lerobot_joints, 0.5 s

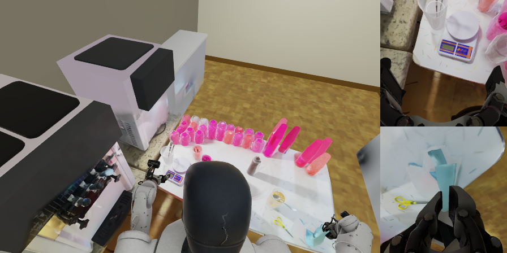R joints -118 -32 137 -69 -19 19 71, 184 -738 142, 17 -13 -98, -86 -50 -9, 8. L joints 89 -84 -94 -127 77 -7 -65, 455 247 271, 80 -12 -59, -16 -99 -1, 121. Camera -77 49 1285, 68 1 -73, 3 -100 1
{"right_j1.pos": -117.7, "right_j2.pos": -32.5, "right_j3.pos": 137.0, "right_j4.pos": -69.4, "right_j5.pos": -19.1, "right_j6.pos": 18.7, "right_j7.pos": 71.1, "right_grip.pos": 7, "left_j1.pos": 88.9, "left_j2.pos": -83.7, "left_j3.pos": -93.7, "left_j4.pos": -126.9, "left_j5.pos": 77.2, "left_j6.pos": -7.3, "left_j7.pos": -64.8, "left_grip.pos": 100}

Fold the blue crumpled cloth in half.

{"right_j1.pos": -117.7, "right_j2.pos": -32.2, "right_j3.pos": 137.0, "right_j4.pos": -69.5, "right_j5.pos": -19.1, "right_j6.pos": 18.6, "right_j7.pos": 71.0, "right_grip.pos": 0, "left_j1.pos": 88.9, "left_j2.pos": -83.7, "left_j3.pos": -93.7, "left_j4.pos": -126.9, "left_j5.pos": 77.2, "left_j6.pos": -7.3, "left_j7.pos": -64.8, "left_grip.pos": 100}
